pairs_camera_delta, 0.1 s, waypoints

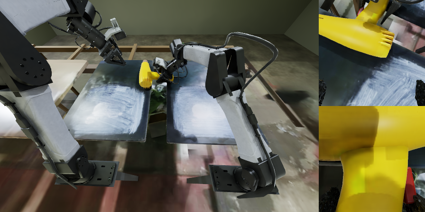R -5 -180 665, -68 35 65, 4 -86 50, 69. L -178 -223 493, 55 31 78, 38 73 -56, 93. Camera 453, -2 -58 -81

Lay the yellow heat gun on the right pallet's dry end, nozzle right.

R: position x=+10 y=-20 z=-31 rotation rx=+0.9 ry=-0.3 rz=+0.3 grip=-30 | L: position x=+0 y=+0 z=+1 rotation rx=+0.1 ry=-0.3 rz=+0.1 grip=+1
